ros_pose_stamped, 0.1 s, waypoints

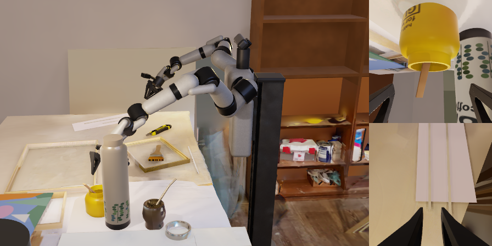R 507 -402 108, 58 35 -73, 52 -86 0, 20. L 571 583 128, 22 68 -69, -95 30 -1, 86. Base. Camera 290 1938 810, 0 -94 -34, -100 0 0
right_pose: {position: {x: 0.5070, y: -0.4021, z: 0.1080}, orientation: {x: -0.897, y: -0.249, z: -0.351, w: 0.100}}
right_gripper: {position: 0.0204}
left_pose: {position: {x: 0.5706, y: 0.5829, z: 0.1278}, orientation: {x: -0.547, y: 0.741, z: 0.226, w: 0.319}}
left_gripper: {position: 0.0864}
base: {forward: 0.0000, left: 0.0000, turn_left: 0.000}

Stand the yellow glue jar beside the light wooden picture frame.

right_pose: {position: {x: 0.5077, y: -0.4023, z: 0.1070}, orientation: {x: -0.897, y: -0.249, z: -0.349, w: 0.104}}
right_gripper: {position: 0.0219}
left_pose: {position: {x: 0.5808, y: 0.6098, z: 0.1018}, orientation: {x: -0.549, y: 0.744, z: 0.222, w: 0.310}}
left_gripper: {position: 0.0870}
